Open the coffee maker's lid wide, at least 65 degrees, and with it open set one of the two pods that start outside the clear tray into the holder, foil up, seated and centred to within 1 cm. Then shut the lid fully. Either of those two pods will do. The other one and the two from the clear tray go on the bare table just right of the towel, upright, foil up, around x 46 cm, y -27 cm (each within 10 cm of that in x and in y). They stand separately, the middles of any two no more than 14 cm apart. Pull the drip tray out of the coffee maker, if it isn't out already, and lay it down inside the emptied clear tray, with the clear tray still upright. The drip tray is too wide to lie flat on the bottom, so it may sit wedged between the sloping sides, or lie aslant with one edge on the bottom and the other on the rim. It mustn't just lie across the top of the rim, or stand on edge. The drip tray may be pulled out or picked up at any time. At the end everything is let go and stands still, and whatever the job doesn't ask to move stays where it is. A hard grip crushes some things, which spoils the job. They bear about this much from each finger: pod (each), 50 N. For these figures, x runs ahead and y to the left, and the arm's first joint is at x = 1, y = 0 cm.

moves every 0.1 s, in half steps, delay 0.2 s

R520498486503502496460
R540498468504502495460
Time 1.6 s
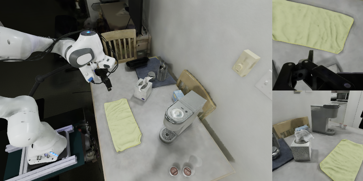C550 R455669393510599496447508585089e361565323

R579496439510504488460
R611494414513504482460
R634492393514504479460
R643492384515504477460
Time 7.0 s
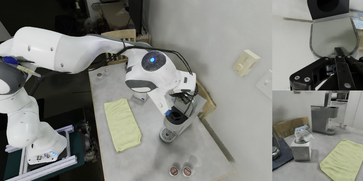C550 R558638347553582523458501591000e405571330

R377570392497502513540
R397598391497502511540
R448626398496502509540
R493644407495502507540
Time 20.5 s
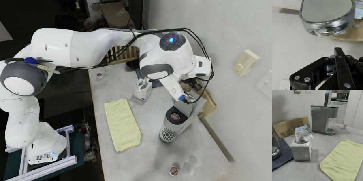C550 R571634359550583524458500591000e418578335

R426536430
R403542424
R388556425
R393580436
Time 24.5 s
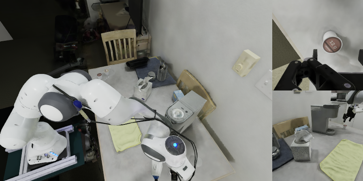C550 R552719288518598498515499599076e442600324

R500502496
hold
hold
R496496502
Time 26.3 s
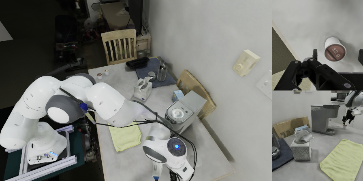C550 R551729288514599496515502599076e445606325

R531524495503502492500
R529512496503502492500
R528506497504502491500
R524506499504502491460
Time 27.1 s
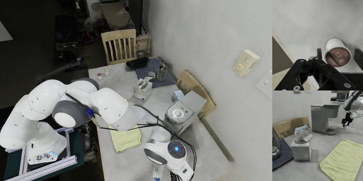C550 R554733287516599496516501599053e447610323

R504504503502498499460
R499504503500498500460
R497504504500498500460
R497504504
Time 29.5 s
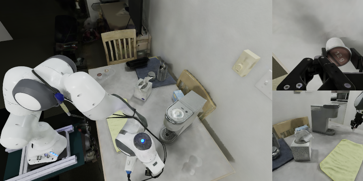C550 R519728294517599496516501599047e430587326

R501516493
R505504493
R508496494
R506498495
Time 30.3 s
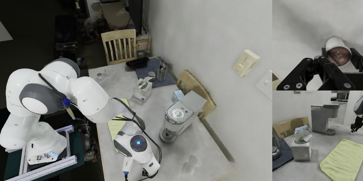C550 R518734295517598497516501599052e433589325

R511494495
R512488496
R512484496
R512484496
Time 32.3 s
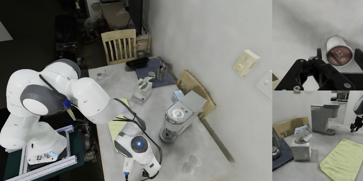C550 R519734294517598497516500599063e433589325

R497476499
R493450499
R480416513501502502512
R467390528502504504512
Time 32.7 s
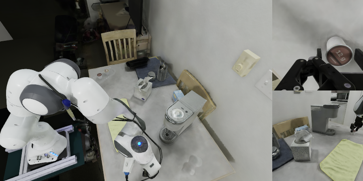C550 R519733294517598497515501599063e431587325

R449404571503508510510
R434428608505512518500
R422466641506514524500
R416492657505516527500
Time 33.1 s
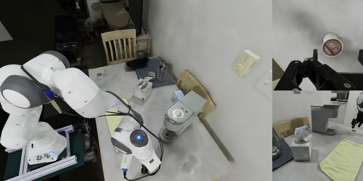C550 R514719300512599498516500599075e422580328

R415506660504516529500
R419510658504518529500
R422508655504518529500
R424508655506518529500
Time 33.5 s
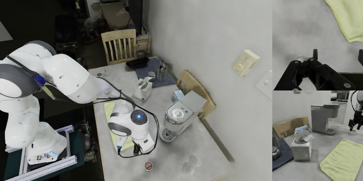C550 R500718325496600501522500598075e415576333

R425506657507518530500
R427506661508518529500
R430506666510520529500
R435508672513522529500
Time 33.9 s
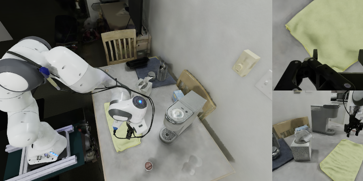C550 R487720347480598504527502596075e413575338

R436510674513522529500
R439512675513522529500
R440518677514520531500
R441522678514520531500
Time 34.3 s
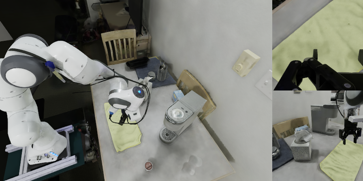C550 R474719371466593512534500594075e412576342

R442526680514520531500
R442528680514522531500
R440528681514522531500
R441526683515522533500
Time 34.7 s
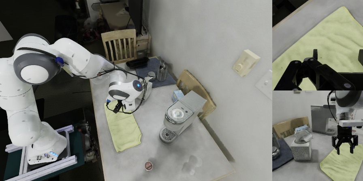C550 R462720395454586521540499592075e414579348

R439526684515520533500
R440526686515520533500
R438528687515520533500
R438528687515522533500
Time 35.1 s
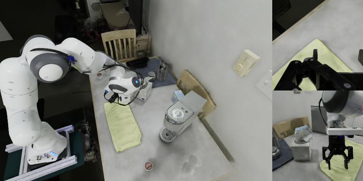C550 R450721419443576530546499589075e418584354

R436528687517522534500
R436528687517522534500
R436530687517522534500
R437530689517522534500
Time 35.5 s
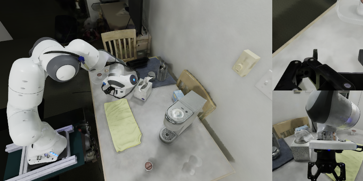C550 R438722444435564541552498585075e422591361

R442530680516520532500
R446532671515520530500
R462532641512518523500
R476532611507516519500
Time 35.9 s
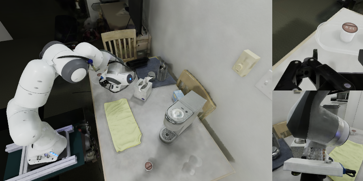C550 R427723467430550550557498582075e425600368

R495530574502514513500
R506528551500514509500
R512524537498514505500
R511522530498512505500
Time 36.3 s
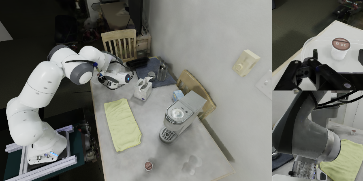C550 R422724477428544553559498581075e427607372

R509522527497512504500
R506522526497510504500
R505524522497510504500
R502522517496506502500
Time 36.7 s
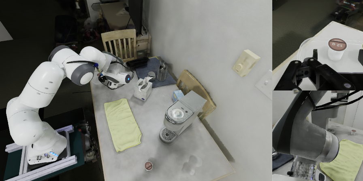C550 R423724479428542556561498579075e428608373

R501514511
R502506504
R503498501
R504494498
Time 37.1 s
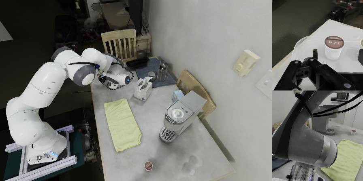C550 R423727481429542557563500578075e428611374

R502496495
R501496493
R499498494
R497496495
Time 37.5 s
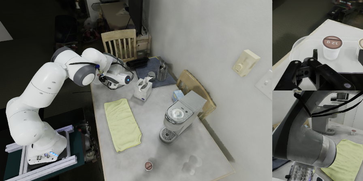C550 R424727482430542557563500577075e428611375

R497496495
R497496495
R497496495
R497496495
R496498493
R496498493
R497500495
R498498496
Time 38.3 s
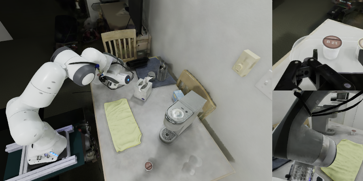C550 R424727481430543557563500578075e428611374

hold
hold
hold
hold
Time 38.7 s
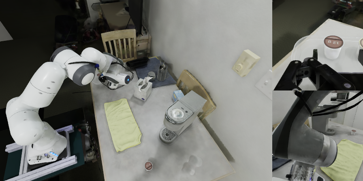C550 R424727481430543557563500578075e427610375

R484508513
R467518528
R453526540
R448534551
R455536552
R466536549
R487528540
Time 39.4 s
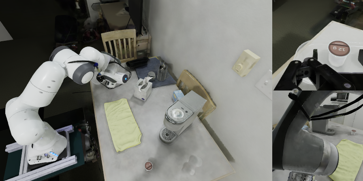C550 R416729484428543555561501579075e426611377

R503520532503506501500
R511516526504506500500
R513512525504506500500
R512512523504506500460
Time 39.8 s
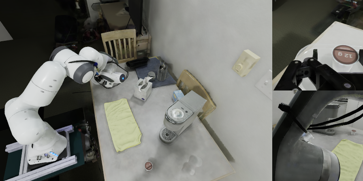C550 R412731486428544554561501579075e424613379

R512512523504506500460
R508512521503504501460
R505510513503502501460
R502506508503502501460
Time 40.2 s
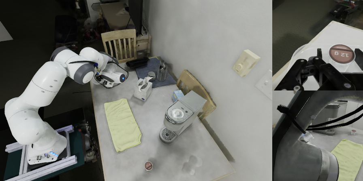C550 R414732488430543556563501578052e425614379

R503504501502500499460
R501504497502500499460
R501504497499500498460
R501504497
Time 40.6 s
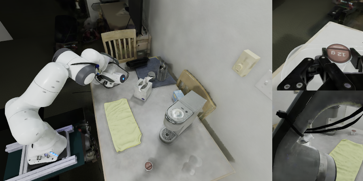C550 R414732490430542557563500578045e426616380

R501504497
R501504497
R500504496
R500504496
R500504496
R500504496
R508478494
R515452490
R531410473
R539368458
R549368412
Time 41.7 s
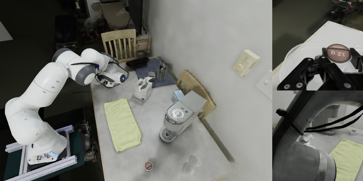C550 R416730490431543558564499577045e426613378

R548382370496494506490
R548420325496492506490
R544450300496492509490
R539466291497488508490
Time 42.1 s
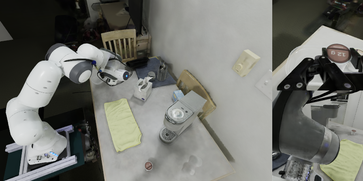C550 R428717480433544560566497575045e426603370

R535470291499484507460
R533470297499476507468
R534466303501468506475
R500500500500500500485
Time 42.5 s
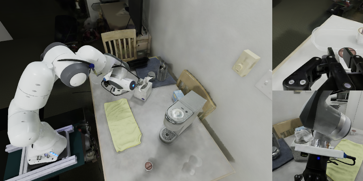C550 R438718451431545557563499577015e429597359

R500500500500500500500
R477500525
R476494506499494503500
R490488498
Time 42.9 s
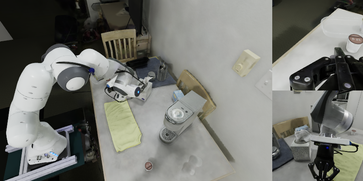C550 R442719444431546556562498578000e430596355

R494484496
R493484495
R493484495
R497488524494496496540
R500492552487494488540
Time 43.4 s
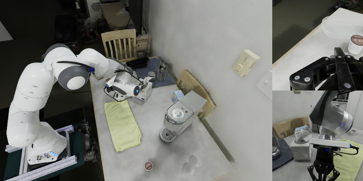C550 R441720444431546556562498579000e430596357

R505500598474492475540
R510510634464492465540
R506510631465492466540
R506510614472494472540
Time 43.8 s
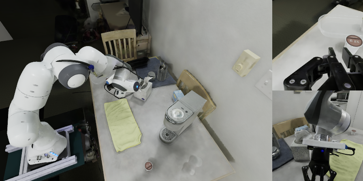C550 R443720453434556550560499580031e427596361

R509514565482498482534
R518520527488500490524
R521522501492500497514
R520518494493500499505
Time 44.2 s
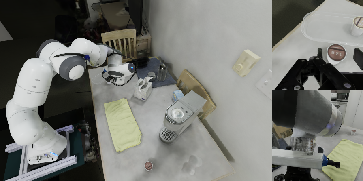C550 R441719468441568542558499582071e422597368

R513514498
R505508502
R502504504
hold
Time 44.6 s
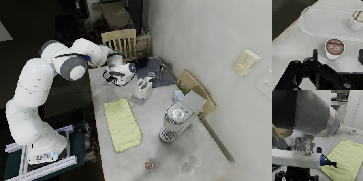C550 R444721467442570541558500581076e423598369

R496500502
R496498500
R496498497
R498498496
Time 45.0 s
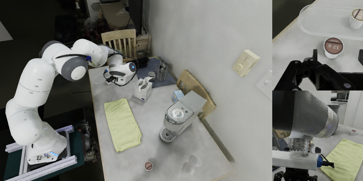C550 R444721467441570540558501581076e423599370

R500498496
hold
hold
hold
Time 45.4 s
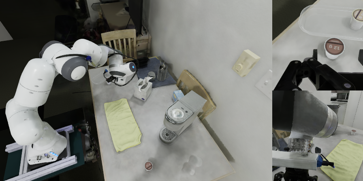C550 R444721467441570540558502582076e423599370

hold
R489514510502502499500
R480530519501502497500
R473544527
R472554532502504495500
R475554535504506494500
R478548536504506495500
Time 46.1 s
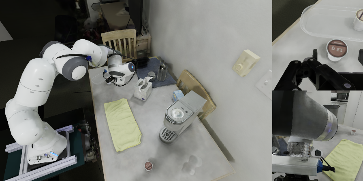C550 R440725468440571538557503582076e422601372

R482538536505508497500
R486532534508508498500
R495522530508508498500
R500514522508506498500
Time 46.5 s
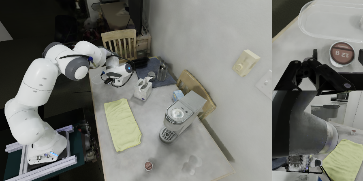C550 R436731471441572538557503582076e422603374

R506508520508506498500
R506504517508506498500
R506504517508506498460
R505504515508506498460
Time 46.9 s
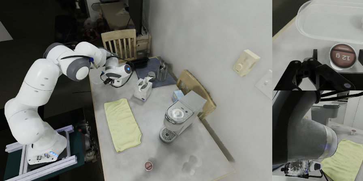C550 R435733472441571538557503582076e422605375

R504504512505504497460
R502504508504502498460
R499502503502502499460
R500500500500502500460
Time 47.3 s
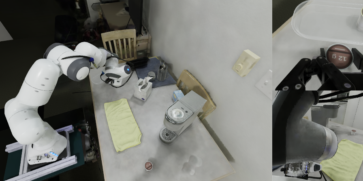C550 R436733474443571541559500581046e423605375

R501500497500500500460
R500500496500500500460
R500500496
hold
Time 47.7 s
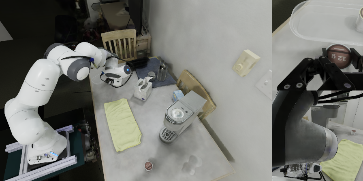C550 R436733474443571542559500581046e423605375

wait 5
R505476493
R511452490
R527412477
R535374464
